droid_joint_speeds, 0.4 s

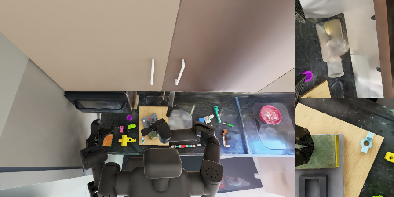R joints -58 -24 94 -116 32 71 85, 316 -27 65, -4 -1 -100, 92 40 -4, 0. L joints 21 11 30 -155 -6 72 -48, 380 338 226, 80 -19 -56, -25 -97 -2, 95. Camera 77 58 1347, 39 -1 -92, 0 -100 1

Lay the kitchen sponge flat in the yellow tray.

[0.01, -0.02, 0.02, -0.04, 0.01, 0.03, -0.01, 1.00, 0.00, 0.00, 0.00, 0.00, 0.00, 0.00, 0.00, 0.00]
